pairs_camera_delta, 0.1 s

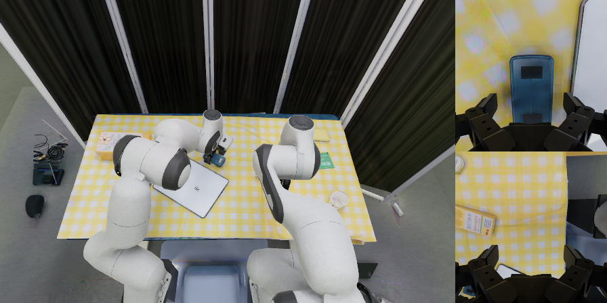R 200 100 1049, -1 55 83, -5 83 -55, 85. L -68 23 1401, -2 52 85, -48 74 -47, 85. Camera 1243, 2 -53 -85

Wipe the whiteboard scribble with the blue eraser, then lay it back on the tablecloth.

L: position x=+0 y=-22 z=-40 rotation rx=-0.3 ry=+0.0 rz=+0.0 grip=+1
